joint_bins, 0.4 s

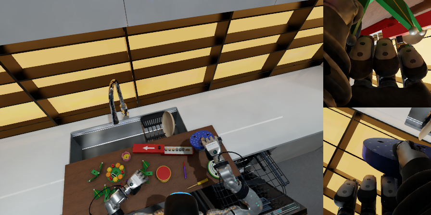R joints -39 -74 8 -39 -36 21 44, 337 -161 257, 60 2 -80, -72 -42 -55, 23, tips 14 -91 142, 10 -125 143, 12 -90 92, 28 -90 92, 44 -95 87. L joints 6 24 42 -13 28 -78 -45, 215 170 61, 37 -25 -89, 56 -70 44, 4, tips -4 104 130, -7 119 129, 0 97 84, 14 99 85, 28 102 82. Camera -56 61 1038, 63 1 -78, 1 -100 -1

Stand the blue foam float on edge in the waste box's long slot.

60 133 184 187 109 93 165 0 128 128 128 128 128 128 128 128 128 128 128 128 128 128 128 128 128 128 128 128 128 128 0 128 128 128 128 128 128 128 128 128 128 128 128 128 128 128
